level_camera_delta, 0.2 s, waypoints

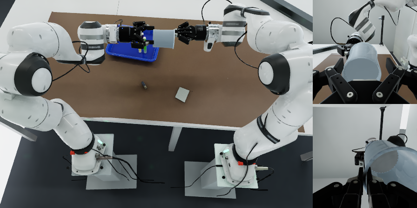R 87 766 774, -100 0 0, 0 0 -100, 8. L 0 737 728, 100 0 -2, -2 0 -100, 88. Camera 1073, 1 90 44, 100 -1 0

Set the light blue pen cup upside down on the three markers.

R500500500500500500492 L511518504500502501499
